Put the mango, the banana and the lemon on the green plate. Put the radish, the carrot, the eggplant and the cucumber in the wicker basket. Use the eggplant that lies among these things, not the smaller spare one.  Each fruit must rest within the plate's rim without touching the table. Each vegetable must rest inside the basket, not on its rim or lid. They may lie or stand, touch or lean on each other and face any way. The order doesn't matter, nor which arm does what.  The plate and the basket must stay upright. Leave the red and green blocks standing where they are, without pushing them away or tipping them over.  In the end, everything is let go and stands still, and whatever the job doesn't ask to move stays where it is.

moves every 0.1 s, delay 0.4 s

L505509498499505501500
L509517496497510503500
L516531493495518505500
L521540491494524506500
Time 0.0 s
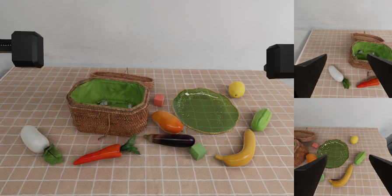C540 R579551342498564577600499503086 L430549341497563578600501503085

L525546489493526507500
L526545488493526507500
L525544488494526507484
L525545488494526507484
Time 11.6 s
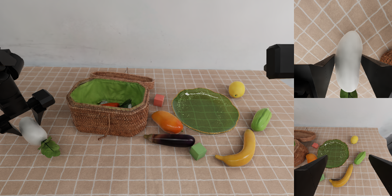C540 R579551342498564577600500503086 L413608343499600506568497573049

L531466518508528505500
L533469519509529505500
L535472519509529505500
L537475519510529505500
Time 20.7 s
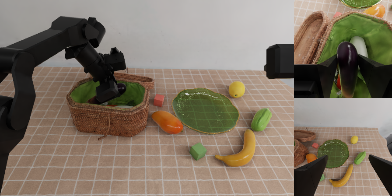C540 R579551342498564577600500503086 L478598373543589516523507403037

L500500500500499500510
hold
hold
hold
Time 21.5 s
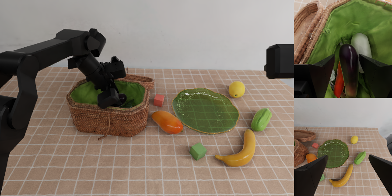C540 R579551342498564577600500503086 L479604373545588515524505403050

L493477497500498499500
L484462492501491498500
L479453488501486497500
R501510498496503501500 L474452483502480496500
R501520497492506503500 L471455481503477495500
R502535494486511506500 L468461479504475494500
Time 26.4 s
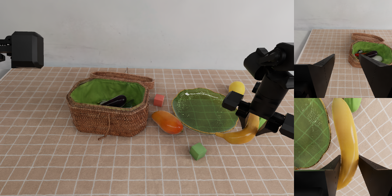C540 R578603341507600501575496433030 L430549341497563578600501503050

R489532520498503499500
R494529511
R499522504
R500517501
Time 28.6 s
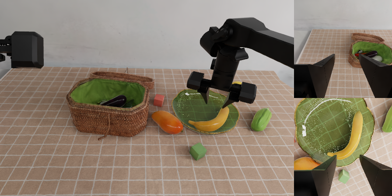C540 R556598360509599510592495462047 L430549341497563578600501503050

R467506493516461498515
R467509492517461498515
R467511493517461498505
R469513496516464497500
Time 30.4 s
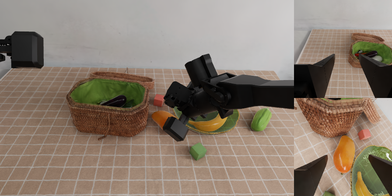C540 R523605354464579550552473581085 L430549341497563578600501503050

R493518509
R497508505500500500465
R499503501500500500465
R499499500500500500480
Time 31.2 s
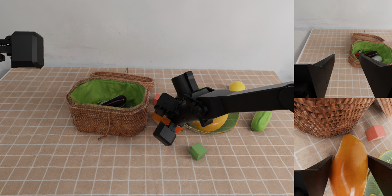C540 R518620361465579550552473581061 L430549341497563578600501503050

hold
hold
hold
R500491497500501500506
R501483494
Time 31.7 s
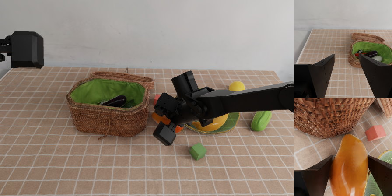C540 R518620361465579550553473581061 L430549341497563578600501503050

R504471492498501499500
R509464493496502499500
R522459502494503500500
R533457510493503501500
R542473521493503502500
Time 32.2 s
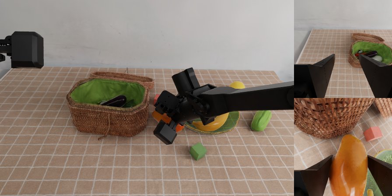C540 R518616360465580550553473580062 L430549341497563578600501503050

R544490528494503503500
R539515530496503505500
R533530529498503506500
R520537520500502504500
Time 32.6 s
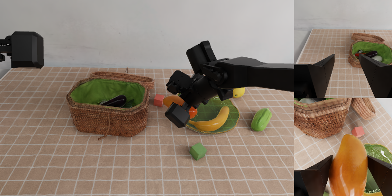C540 R528600362468584544557480580062 L430549341497563578600501503050

R509534513501501503500
R501526507
R499520505
R498510502500500501519
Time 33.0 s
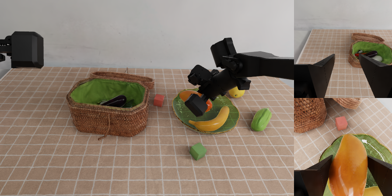C540 R543607373464584542562488578062 L430549341497563578600501503050

R498504501500500500519
R499500500500500500511
hold
hold
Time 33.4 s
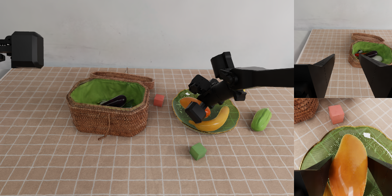C540 R544616376463582543563488577065 L430549341497563578600501503050

hold
hold
hold
hold
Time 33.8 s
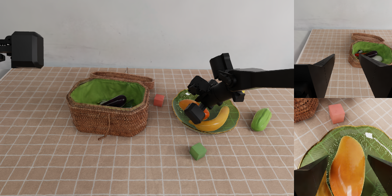C540 R544617376463582543562488577081 L430549341497563578600501503050

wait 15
R500490499500501500500
R501481498499502501500
R502468501498507502500
R504462502497511502500
R513460508495519503500
R521461513494525504500
R534471519493529503500
R540482522493530502500
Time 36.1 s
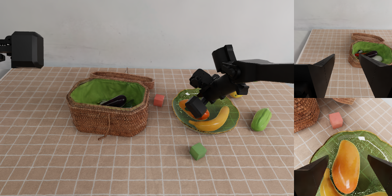C540 R544608376463583543567492574081 L430549341497563578600501503050

R546493523495530502500
R547499523496530502500
R547505522498530502500
R548508522499530501500
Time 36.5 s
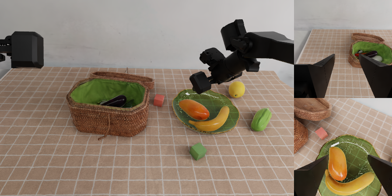C540 R553595382476585546588500547081 L430549341497563578600501503050

R548511521502530501500
R547512520504529501500
R545515517505528500500
R541515515506526500500
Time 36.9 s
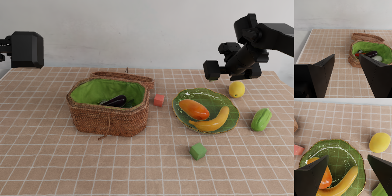C540 R572595392494587549600503507081 L430549341497563578600501503050

R531511511505519500500
R521509507504513500500
R510503504502506500500
R503501502
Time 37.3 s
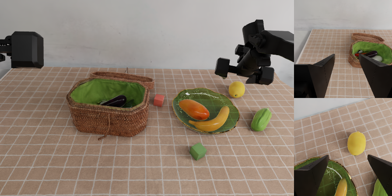C540 R590600400514585551595504468081 L430549341497563578600501503050

hold
hold
hold
R502512505500499500500
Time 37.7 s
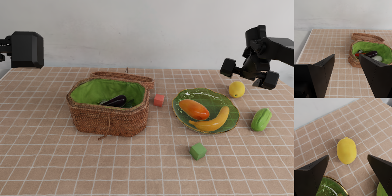C540 R598603402522582552588506453081 L430549341497563578600501503050

R505523511500498500500
R506533516
R507535518
R506528514
R504519510
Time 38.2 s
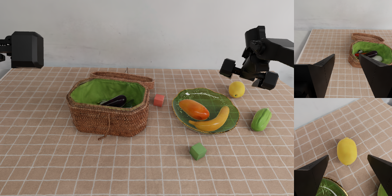C540 R598606404522582553588506454081 L430549341497563578600501503050

R502508505500500499472
R500502502500499499472
R500500500500499500486
R500500500500500500494
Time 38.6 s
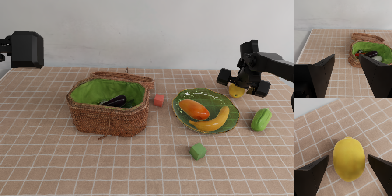C540 R600618409521582552589506455081 L430549341497563578600501503050

R500500500500501500494
R500500500500500500494
R501500500500500500504
hold
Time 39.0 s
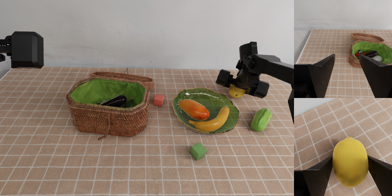C540 R601620410521582553589505455059 L430549341497563578600501503050

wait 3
R498488497500500500506
R496477494
R484461485499497502500
R474453477499495503500
R460461470499494505500
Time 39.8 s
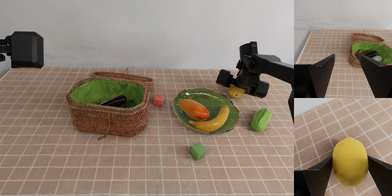C540 R601619410521582552589505455059 L430549341497563578600501503050

R452473466499494507500
R446493467499493508500
R445506469499492508500
R452523476499492506500
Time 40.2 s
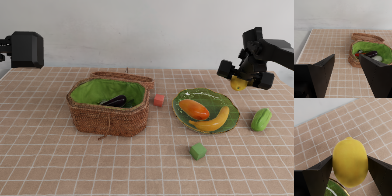C540 R594604403517583553591507459059 L430549341497563578600501503050

R459533483500493505500
R474533491500495503500
R482529495500496502500
R491521499
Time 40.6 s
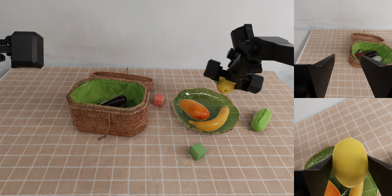C540 R573601391504585553593516468059 L430549341497563578600501503050

R495518501
R498510502500500500516
R499505501500500500516
R499502500500500500509
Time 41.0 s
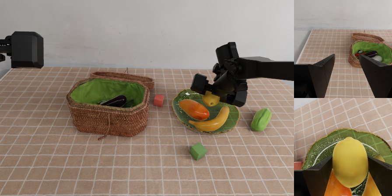C540 R563613387497585553594520474059 L430549341497563578600501503050

hold
hold
hold
hold
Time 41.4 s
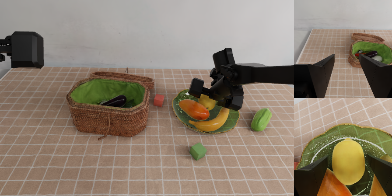C540 R562617387496585553595520474076 L430549341497563578600501503050

R501491498
R504483497
R507473495499503500500
R510469494499505500500
R521465488498510498500
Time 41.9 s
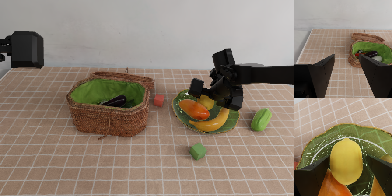C540 R562617387496585553595520474075 L430549341497563578600501503050

R532462483497514497500
R545472477498517495500
R552485473500518493500
R555502471502518491500
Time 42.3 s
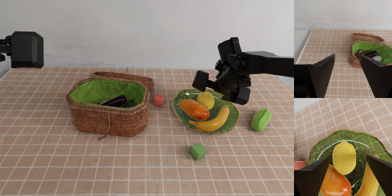C540 R565606385499586552593519470075 L430549341497563578600501503050

R555510471503517491500
R550518474505514491500
R546521476506513490500
R533518483505509492500
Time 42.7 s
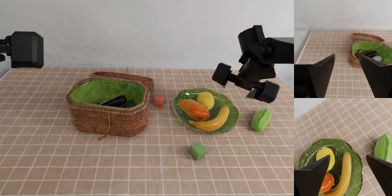C540 R583597376518586548585511449075 L430549341497563578600501503050

R522514488503506495500
R510506495501503498500
R503502498
hold
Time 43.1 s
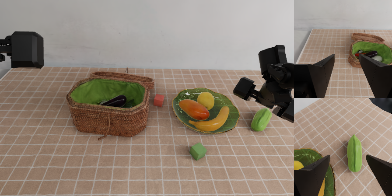C540 R602604366538579549575505434075 L430549341497563578600501503050

hold
hold
hold
R505509506
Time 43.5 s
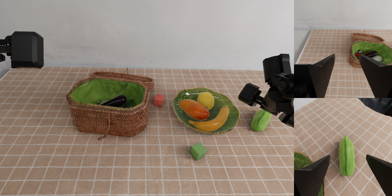C540 R606606364542577549572504431075 L430549341497563578600501503050

R509520511501501501500
R512528514
R512531515
R509526512
R507518509
R503508504500500500465
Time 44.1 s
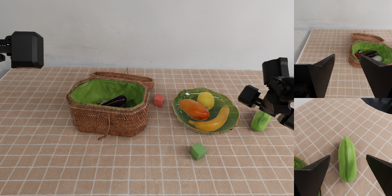C540 R609611367542576549571505430075 L430549341497563578600501503050

R501503501499500500465
R500499500500500500480
hold
hold
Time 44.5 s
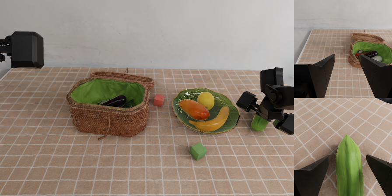C540 R612620371542577549571505430068 L430549341497563578600501503050

R500500500500500500495
R500500500500500500505
hold
hold
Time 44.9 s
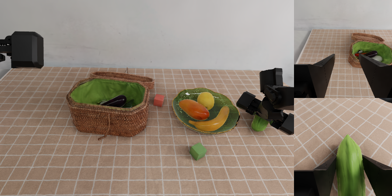C540 R612620371542577548571505430045 L430549341497563578600501503050

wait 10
R497488499
R494477498499499500500
R481462501497496501500
R470454503495493502500
R457454506496489503500
R451461507496487503500
R446469508497484503500
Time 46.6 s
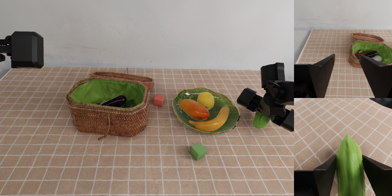C540 R610614371541577548572504431045 L430549341497563578600501503050

R444474509498483503500
R443480510500482503500
R442482509501482503500
R440485508501482503500
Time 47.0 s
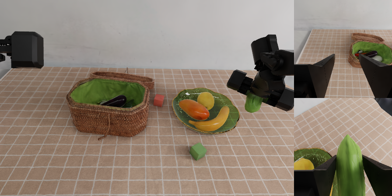C540 R593597373531581549582503442045 L430549341497563578600501503050

R440486507501482504500
R439488505501482503500
R439488503502482503500
R437489502503482503500
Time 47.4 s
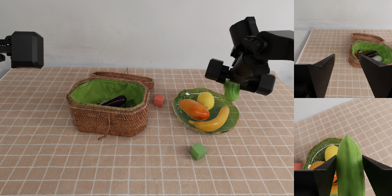C540 R570589377515582555593507464045 L430549341497563578600501503050

R438489502503483503500
R438490502504484503500
R437490502504484503500
R438490503505483504500
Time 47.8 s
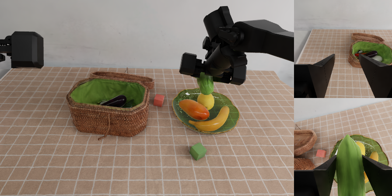C540 R546584378497581558599512488045 L430549341497563578600501503050

R438491504506482504500
R440492503507482505500
R439494501508482505500
R439501498507483505500
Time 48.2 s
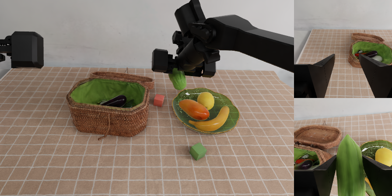C540 R521580379480577560598516511045 L430549341497563578600501503050

R438507496507484505500
R440517492506486504500
R442523489505488504500
R449529488503491503500
